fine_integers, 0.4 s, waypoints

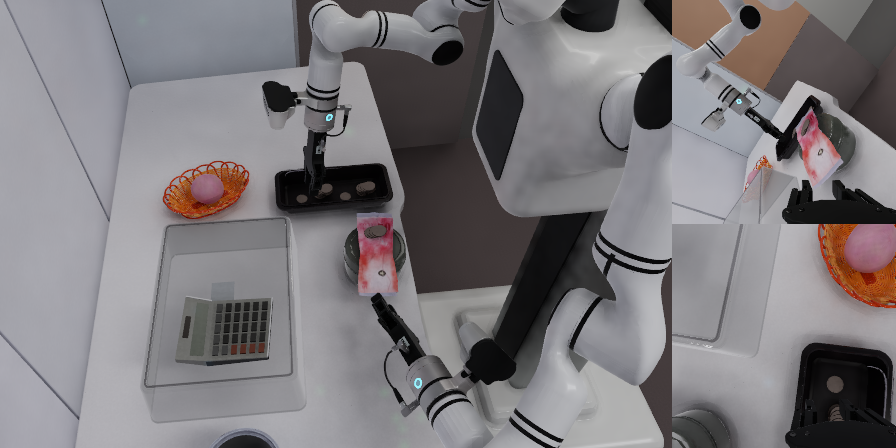R 334 -186 64, 13 12 -98, 17 -98 -10, 32. L 239 134 104, 24 -93 -27, -54 11 -84, 30. Camera 360 596 855, -6 -65 -76, -100 10 0
33354,-18626,6433,-30161,-2525,-2082,3186,23918,13441,10381,8898,-22147,17837,3012

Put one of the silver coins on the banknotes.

33921,-20151,5718,-31370,-341,41,3138,22851,13856,10197,5382,-24489,18431,2989
